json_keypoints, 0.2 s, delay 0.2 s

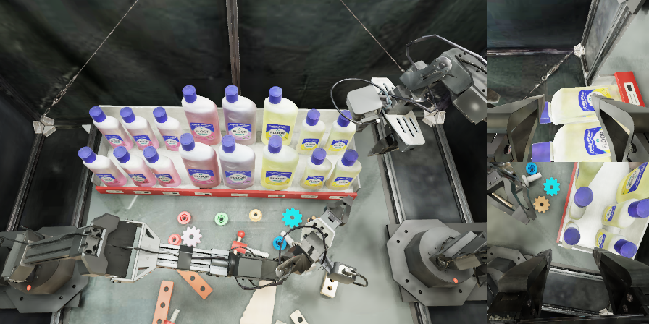R 202 -269 266, -8 33 -94, 97 23 0, 53. L 102 -239 149, 63 -76 -14, -9 11 -99, 53. Camera -140 -20 875, 44 1 -90, -1 -100 -2
{"right": {"points": [211.3, -308.0, 378.8, 166.4, -277.1, 265.8, 237.2, -260.5, 265.7]}, "left": {"points": [26.1, -148.1, 165.8, 98.9, -235.3, 112.8, 105.4, -243.3, 184.6]}}

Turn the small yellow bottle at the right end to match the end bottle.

{"done": true}
